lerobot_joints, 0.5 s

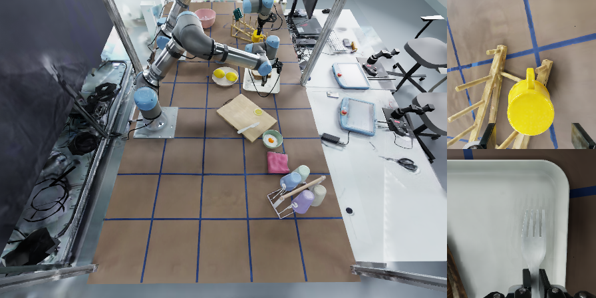R joints 104 -45 68 -115 -91 21, 709 -61 49, 0 0 -100, -13 -99 0, 13. L joints -85 -125 -79 -63 120 18, 709 435 148, 0 51 -86, -21 -84 -50, 78. Camera 423 -1126 1010, 1 49 -87, 100 0 1
{"right_j1.pos": 103.8, "right_j2.pos": -44.9, "right_j3.pos": 68.4, "right_j4.pos": -115.0, "right_j5.pos": -91.0, "right_j6.pos": 21.2, "right_grip.pos": 14, "left_j1.pos": -85.5, "left_j2.pos": -124.8, "left_j3.pos": -78.8, "left_j4.pos": -62.9, "left_j5.pos": 120.0, "left_j6.pos": 18.5, "left_grip.pos": 89}

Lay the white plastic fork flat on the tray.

{"right_j1.pos": 104.1, "right_j2.pos": -44.4, "right_j3.pos": 68.2, "right_j4.pos": -115.1, "right_j5.pos": -91.0, "right_j6.pos": 22.3, "right_grip.pos": 0, "left_j1.pos": -85.5, "left_j2.pos": -124.8, "left_j3.pos": -78.8, "left_j4.pos": -62.9, "left_j5.pos": 120.0, "left_j6.pos": 18.5, "left_grip.pos": 89}
